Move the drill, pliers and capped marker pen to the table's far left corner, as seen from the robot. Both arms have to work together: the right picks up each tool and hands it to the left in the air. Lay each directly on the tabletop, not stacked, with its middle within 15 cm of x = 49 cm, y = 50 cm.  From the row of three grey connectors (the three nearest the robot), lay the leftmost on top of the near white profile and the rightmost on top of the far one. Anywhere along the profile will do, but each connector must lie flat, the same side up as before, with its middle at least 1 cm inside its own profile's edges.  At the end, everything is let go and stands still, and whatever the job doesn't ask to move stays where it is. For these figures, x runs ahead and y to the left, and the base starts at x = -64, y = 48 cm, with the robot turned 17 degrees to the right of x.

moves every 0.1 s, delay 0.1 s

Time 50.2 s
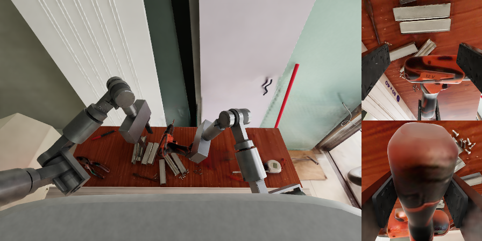C552 R506690347465593510469499405040e569645277 L468673355514599495531500595072e405627308 E500552

R470497499500503501490e492495505 L543488490
R476498499e499495509 L534490492
R481498500 L527492493
R489498500 L514496496e505493505
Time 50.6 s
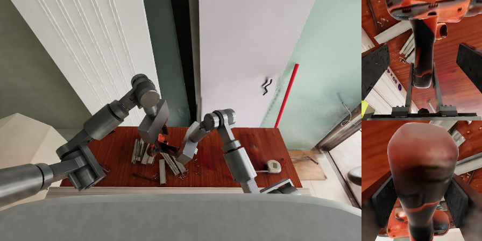C552 R496690346465593510467498406040e565643277 L482669352513599495533500595072e417623311 E500552

R496497500 L504498499e497495505
R499498501
hold
R499498501
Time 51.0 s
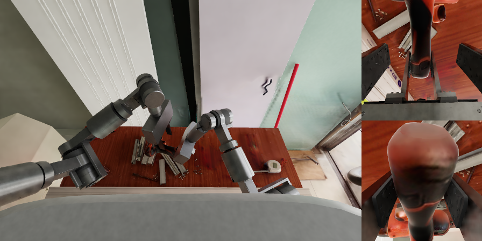C552 R495690346465593511467498406040e564643278 L484668351513599495533500594072e418622312 E500552

R499498501
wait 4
L500510500
L500521500
L501528500
L501532498
L500529498
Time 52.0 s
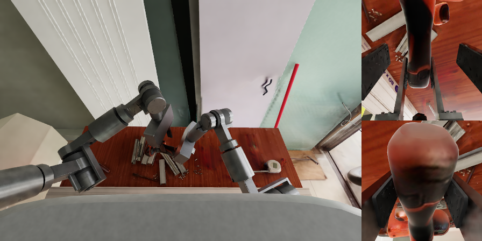C552 R495689346465593511467498406040e564643278 L485679351513599496533500594072e417625310 E500552

L500525499
L500519500
L501514500
L501508500500501500460
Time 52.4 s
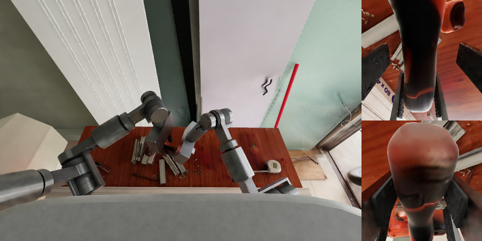C552 R495689346465593511467498406040e564643278 L485688351513599495533500594072e416627307 E500552

L500503499500501500460
L500501499500500500460
L500500501500500500460
L500499501500500500460
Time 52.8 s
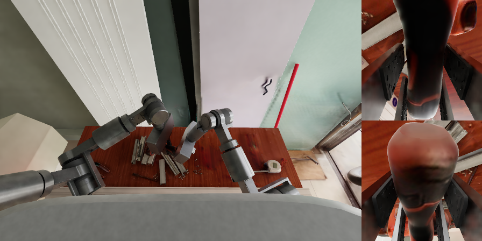C552 R495690347466593511466499406040e564643278 L485689350513599495534501594040e416628307 E500552

L500499501501500500460
hold
hold
hold
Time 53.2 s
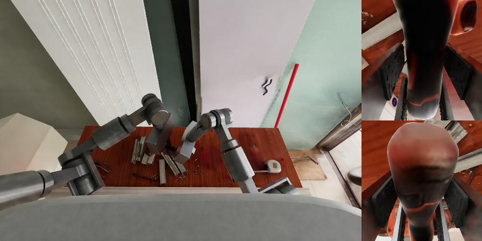C552 R495690347465593511467499406040e564643278 L485689351513599495533500594040e416628307 E500552

hold
R500498499500500500540
R501498499500500500540 L501499501
R506493498500501499536 L500499501
R513490497500501499512e516503507 L500497500
